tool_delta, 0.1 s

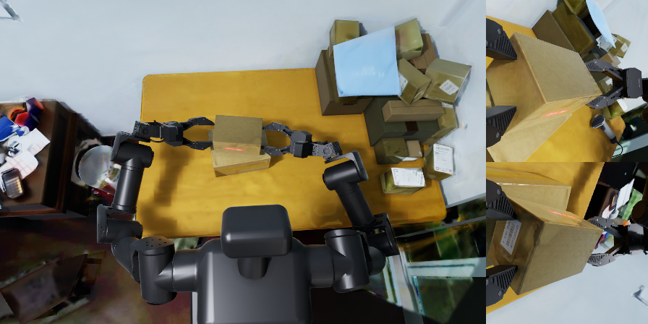R 83 1050 471, -82 46 33, 8 -49 87, 60. L -109 1049 488, 87 44 22, -6 54 -84, 60. Camera 1258, 0 94 34, 100 -1 0

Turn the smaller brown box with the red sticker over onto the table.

R509499501500503499499 L507501503499502501499
